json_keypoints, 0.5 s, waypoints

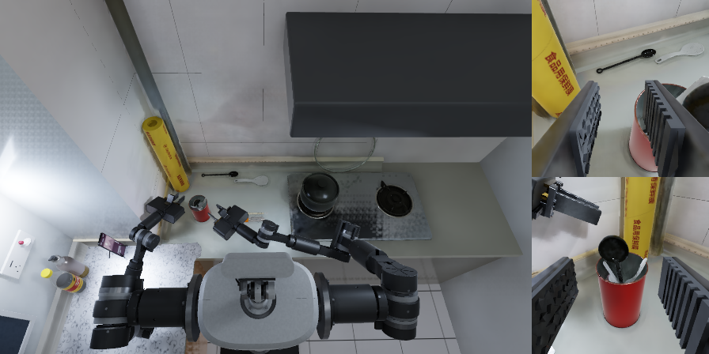R 440 195 226, 62 74 -25, 77 -64 -1, 47. L 519 366 211, 80 -39 -46, -43 -90 1, 26. Camera -130 -2 1444, 52 -3 -85, -2 -100 2
{"right": {"points": [365.7, 105.5, 256.3, 414.7, 216.1, 226.6, 466.0, 173.0, 226.2]}, "left": {"points": [423.5, 412.5, 265.7, 509.5, 345.3, 210.8, 529.3, 386.5, 210.5]}}

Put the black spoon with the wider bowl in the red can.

{"done": true}
